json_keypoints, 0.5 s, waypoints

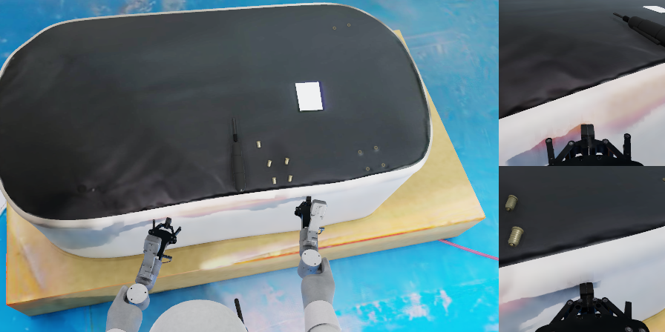R 595 -357 709, 94 -16 -29, -16 -99 1, 0. L 527 106 710, 95 -30 -10, -30 -95 1, 0. Camera 3 5 2143, 45 -10 -89, -5 -99 9
{"right": {"points": [482.0, -337.8, 743.7, 596.9, -346.9, 709.0, 593.7, -366.7, 709.3]}, "left": {"points": [413.5, 141.5, 722.4, 524.3, 96.1, 710.5, 530.3, 115.1, 710.3]}}

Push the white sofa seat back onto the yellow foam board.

{"right": {"points": [511.6, -339.9, 772.3, 628.8, -348.1, 745.7, 625.7, -367.8, 745.7]}, "left": {"points": [439.6, 134.4, 747.1, 551.3, 89.7, 742.3, 557.2, 108.8, 742.3]}}
